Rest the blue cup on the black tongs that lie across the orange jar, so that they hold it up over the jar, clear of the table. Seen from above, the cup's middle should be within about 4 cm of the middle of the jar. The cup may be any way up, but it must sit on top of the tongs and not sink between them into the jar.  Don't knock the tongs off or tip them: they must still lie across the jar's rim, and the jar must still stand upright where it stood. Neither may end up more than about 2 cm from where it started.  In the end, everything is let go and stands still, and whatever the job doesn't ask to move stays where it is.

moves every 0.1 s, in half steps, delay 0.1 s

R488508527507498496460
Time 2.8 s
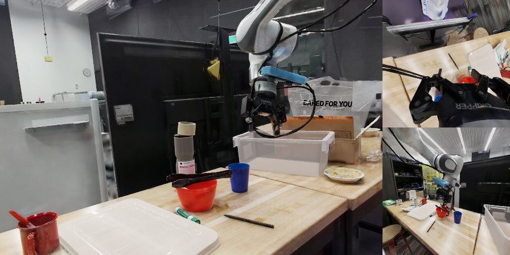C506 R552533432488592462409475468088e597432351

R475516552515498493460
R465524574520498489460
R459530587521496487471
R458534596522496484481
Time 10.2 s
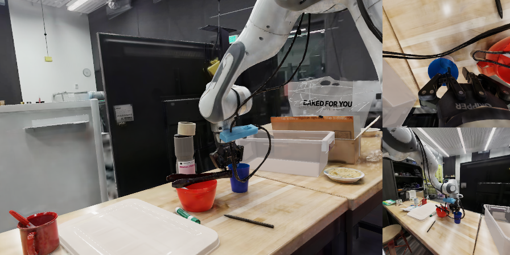C506 R532574477511599504409512459037e569447382

R499494496499498503469
R501494496499498503479
R501494496499498503489
R501494496
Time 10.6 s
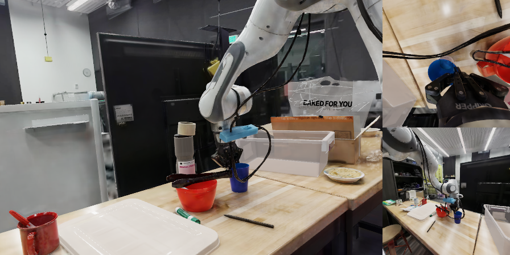C506 R532574477510599504409511460004e569447382

R499494496
R498494494
R498494494
R498494494
R498494494
R498494494
R500446500
R501400504
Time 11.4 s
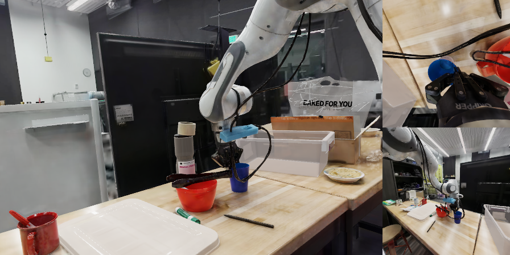C506 R532573477510599504409511459004e570446381

R498360494
R494336483
R482336458
R469350437497498497496
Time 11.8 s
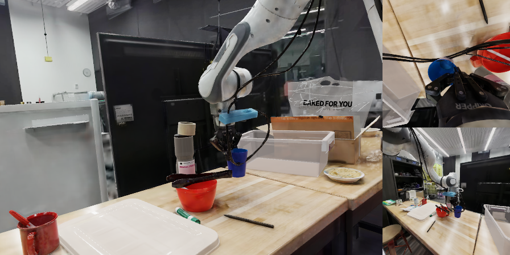C506 R531553476507600504409508459004e575441374

R456390424
R449426420498502494496
R452456425499504492496
R469478443499504492496
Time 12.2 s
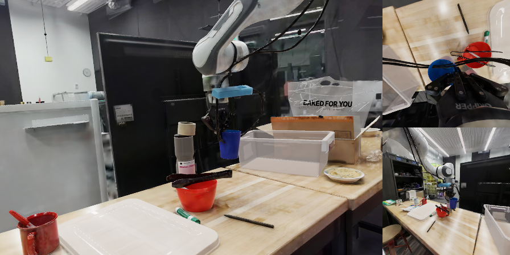C506 R523538466504600504410505457004e580437367

R474494454499504490496
R482500464501504489496
R482504470501504491496
R483504474501504491496
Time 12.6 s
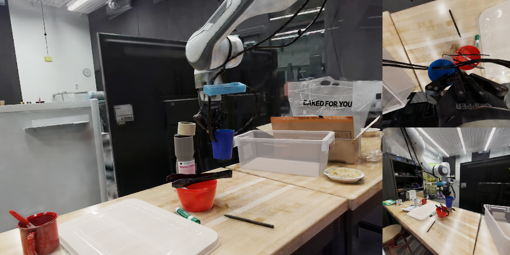C506 R516537458504600503410505457004e580436364

R487502479501504491496
R490500482501504491496
R493500485503504491496
R494500487503506491496
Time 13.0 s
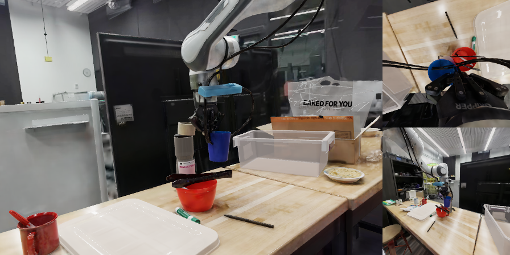C506 R512538455504600502410505456004e580436363

R496500487503506491496
R494500489504504492496
R499500492504504492496
R503498497504504492496
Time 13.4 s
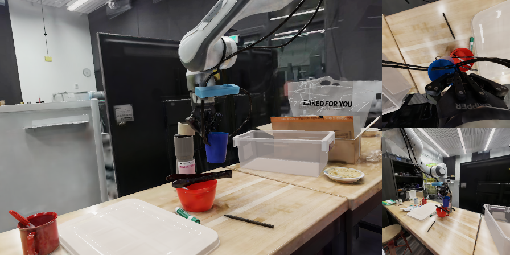C506 R510538453504600502410505457004e579436363

R506498500504504492496
R508498504504504492496
R508498504504504492496
R508498504504504492496
R508498504504504492496
R508498504504504492496
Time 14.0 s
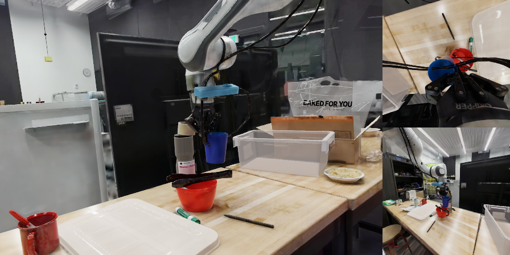C506 R510538453504600502410505457004e579436363

R507498502502504493496
R504498501
R504498499
R504498501
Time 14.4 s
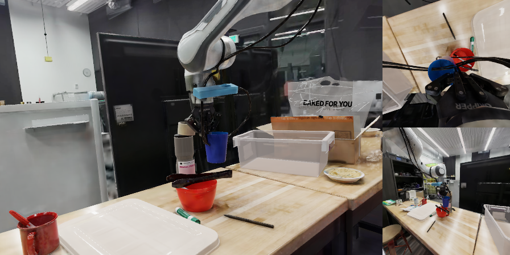C506 R510538453506600504409507458004e579436363

R504498501
R504498501
R504498501
R504498501
R505498503
R501498504
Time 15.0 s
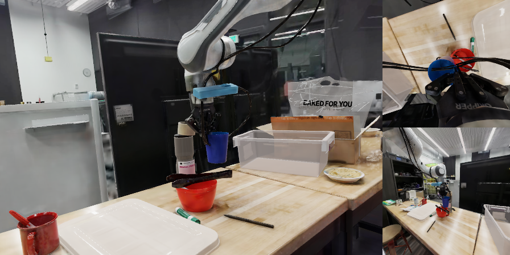C506 R511538453507600503409508459004e579436363

R499498504
R499498503
R499498503
R471502495
R445504486
R439506486
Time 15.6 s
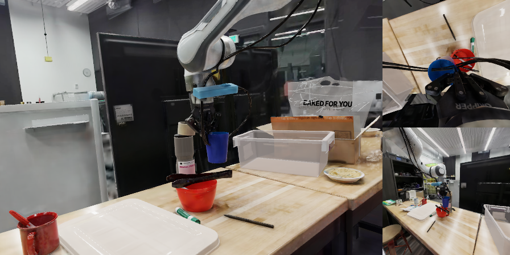C506 R510538452507600503409508459004e579436363

R437520487
R446532495
R454538500
R457538504
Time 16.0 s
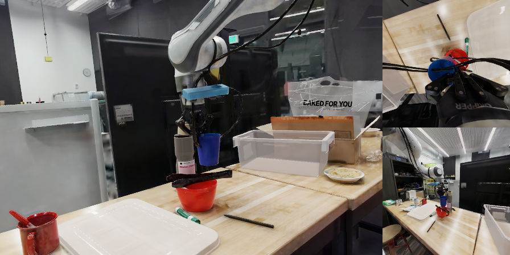C506 R502540448508600503409509459004e576437363

R460534507
R467524509
R473522513
R477524514
